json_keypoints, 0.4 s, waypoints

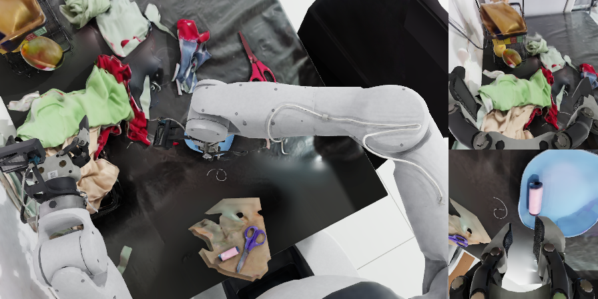R 418 -15 75, -13 10 -99, 80 -57 -16, 27. L 557 238 320, 95 -16 -26, -16 -99 1, 121. Camera 302 11 1107, 9 -5 -99, -45 -89 0
{"right": {"points": [434.1, -26.5, 193.1, 399.6, -1.3, 78.5, 437.1, -28.0, 70.8]}, "left": {"points": [442.4, 257.2, 350.6, 545.4, 168.9, 320.1, 568.2, 307.6, 319.4]}}

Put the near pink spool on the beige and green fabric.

{"right": {"points": [439.8, -29.4, 192.9, 404.5, -3.0, 78.8, 441.9, -30.5, 70.7]}}
